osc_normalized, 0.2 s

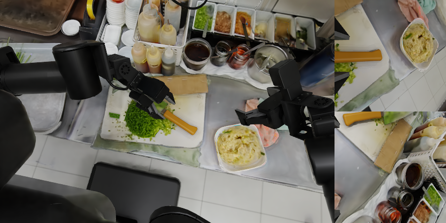R 361 -386 185, 43 43 -79, 71 -71 0, 107. L 316 -153 117, -15 -61 -78, -91 40 -14, 49. Camera 111 -201 753, 29 6 -95, 20 -98 0

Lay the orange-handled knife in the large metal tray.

[0.000, 0.000, 0.000, 0.000, 0.000, 0.000, -1.00, -0.019, -0.070, -0.104, 0.001, 0.005, 0.016, 0.10]
